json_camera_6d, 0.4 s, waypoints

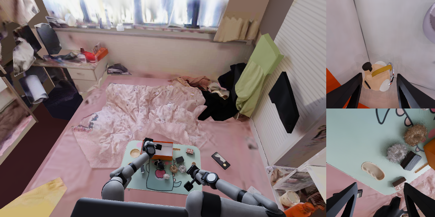R 195 435 1074, -15 36 92, -72 -68 15, 60. L -140 308 1336, -28 32 91, -17 91 -37, 45. Camera 1197, 2 -71 -71
{"right": {"position": [0.195, 0.435, 1.074], "rotation": [-0.681, 0.639, -0.358, -0.717, -0.681, 0.148], "gripper": 0.060}, "left": {"position": [-0.140, 0.308, 1.336], "rotation": [0.946, 0.259, 0.196, -0.172, 0.912, -0.373], "gripper": 0.045}}

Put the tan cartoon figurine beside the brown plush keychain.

{"right": {"position": [0.198, 0.433, 1.074], "rotation": [-0.684, 0.631, -0.365, -0.713, -0.684, 0.154], "gripper": 0.062}, "left": {"position": [-0.138, 0.310, 1.337], "rotation": [0.945, 0.265, 0.191, -0.180, 0.911, -0.372], "gripper": 0.030}}
